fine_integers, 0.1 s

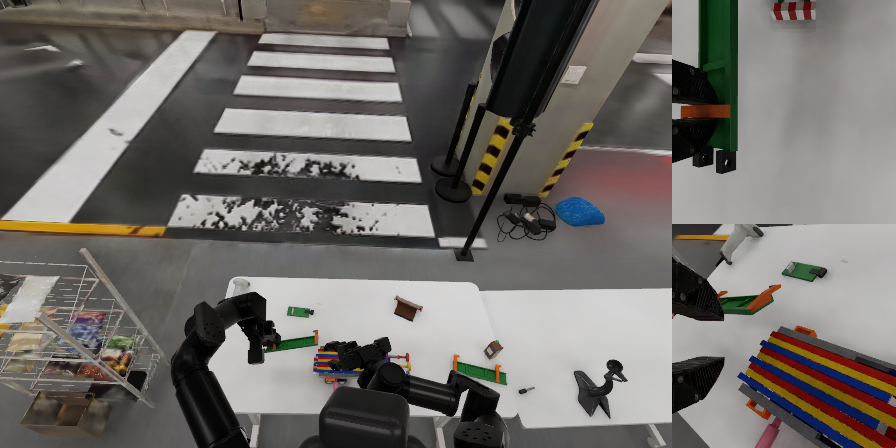R 403 49 200, 34 47 -81, -83 -26 -50, 34. L 496 263 104, 11 -21 -97, -5 97 -22, 12. Camera -95 78 1398, 69 -4 -72, -2 -100 3
40336,4907,19988,-21034,13930,-386,3355,49633,26349,10446,-909,30207,-3286,1172

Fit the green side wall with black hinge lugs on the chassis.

39553,6562,19833,-21012,12809,-762,3173,47704,24688,11061,-1250,30944,-4040,0
